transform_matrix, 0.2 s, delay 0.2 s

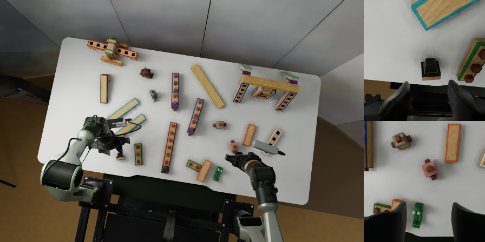R 235 -250 193, 22 10 -97, -10 -99 -12, 45. L 172 254 69, -38 -16 -91, 31 -95 3, 46. Camera 210 -23 1295, 11 2 -99, 18 -98 0
right matrix: 0.970 -0.096 0.221 0.235 -0.120 -0.988 0.100 -0.250 0.209 -0.124 -0.970 0.193; gripper: 0.045
left matrix: 0.869 0.311 -0.385 0.172 0.271 -0.950 -0.157 0.254 -0.414 0.032 -0.910 0.069; gripper: 0.046

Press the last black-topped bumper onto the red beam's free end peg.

right matrix: 0.932 -0.106 0.346 0.226 -0.124 -0.992 0.031 -0.300 0.340 -0.072 -0.938 0.219; gripper: 0.047
left matrix: 0.821 0.326 -0.468 0.160 0.282 -0.945 -0.163 0.243 -0.496 0.001 -0.868 0.050
